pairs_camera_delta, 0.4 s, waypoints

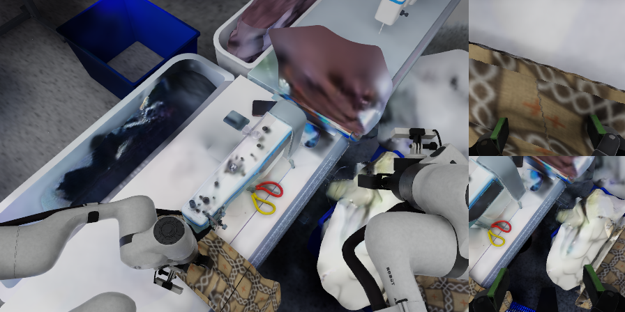R 347 53 833, -2 -2 100, 100 1 2, 86. L -135 329 1122, 5 46 88, -94 -28 20, 86. Camera 1161, 0 -49 -87

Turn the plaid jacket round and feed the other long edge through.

L: position x=-52 y=-12 z=+22 rotation rx=-1.9 ry=-3.2 rz=-0.3
